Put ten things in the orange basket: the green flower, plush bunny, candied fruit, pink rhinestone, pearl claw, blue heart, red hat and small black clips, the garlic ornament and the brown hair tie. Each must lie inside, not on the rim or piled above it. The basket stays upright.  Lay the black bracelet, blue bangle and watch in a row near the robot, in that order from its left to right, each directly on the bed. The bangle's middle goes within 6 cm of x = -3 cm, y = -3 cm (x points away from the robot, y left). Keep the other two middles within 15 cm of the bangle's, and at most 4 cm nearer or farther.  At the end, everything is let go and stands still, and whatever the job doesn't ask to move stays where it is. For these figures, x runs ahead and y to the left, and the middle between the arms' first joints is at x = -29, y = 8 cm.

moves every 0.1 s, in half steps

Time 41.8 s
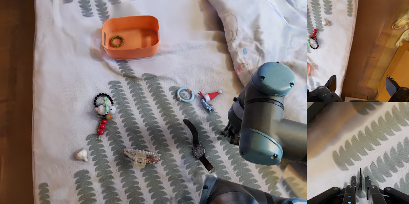C565 R564679306499600496475496403018 L408582274481588544407498463088

R502506498
R502506498
R502506498
R502506498
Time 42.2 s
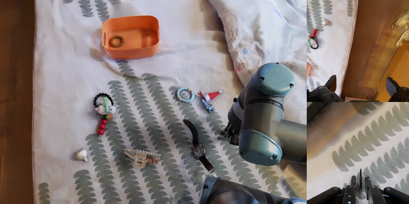C565 R565680306499600496475496403018 L408582274481588544407498463088

R502506498
R500506498
R500506500
R500508498
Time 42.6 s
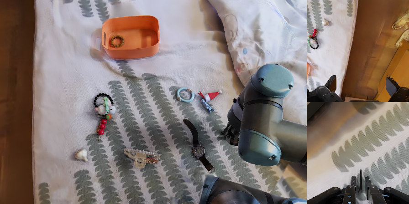C565 R565681306499600496475496403018 L408582274481588544407498463088

R502506498
R502504498
R502502500
R500502498
hold
R500502498
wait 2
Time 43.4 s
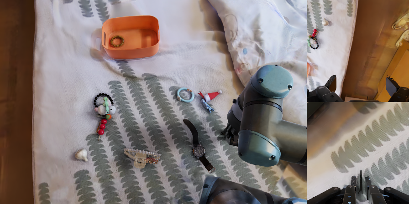C565 R565681306499600496475496403018 L408582274481588544407498463088

R500502498
hold
R500502500
R500502500
hold
hold
R500502498
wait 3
R500502500
hold
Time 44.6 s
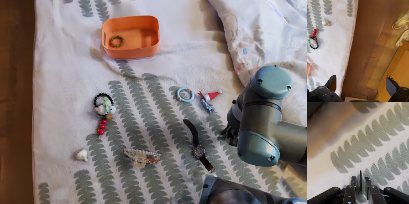C565 R565682306499600496475496403018 L408582274481588544407498463088

hold
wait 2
R500502500
hold
hold
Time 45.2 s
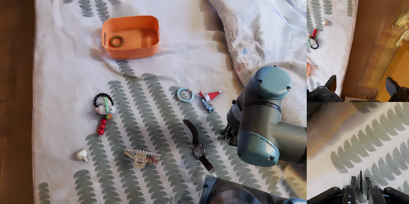C565 R564682305499600496475496403018 L408582274481588544407498463088

hold
R500500500
hold
hold
R500500500500500500482
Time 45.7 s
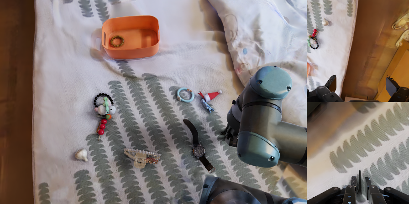C565 R564682305499600496475496403017 L408582274481588544407498463088

R500500500500500500482
R500500500500500500483
R500500500500500500494
R500500500500500500494
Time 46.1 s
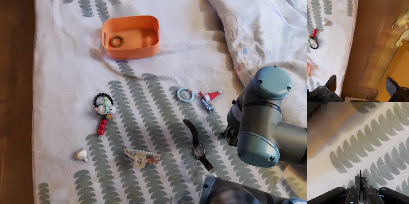C565 R564682305499600496475496403006 L408582274481588544407498463088

R500500500500500500494
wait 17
R500480500
R500460500
R489428517502502500494
R480414529504504499494
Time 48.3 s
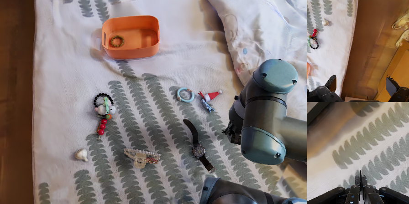C565 R563674306500600496475496403006 L408582274481588544407498463088

R458412559
R445424574502504500494
R431432587502504500494
R433432585502506500494
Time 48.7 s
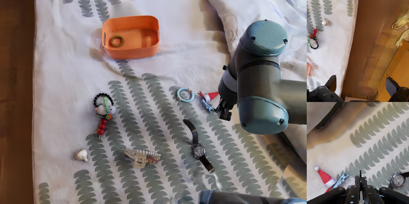C565 R553660319500600498472498404006 L408582274481588544407498463088

R431430587
R433430586502506500494
R431432587
R433432586502506500494
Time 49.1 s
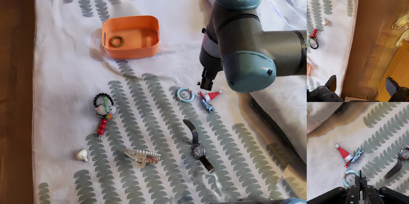C565 R541647335500600499469499405006 L408582274481588544407498463088

R443442574502504500494
R452450562502506500494
R474474532
R489488515
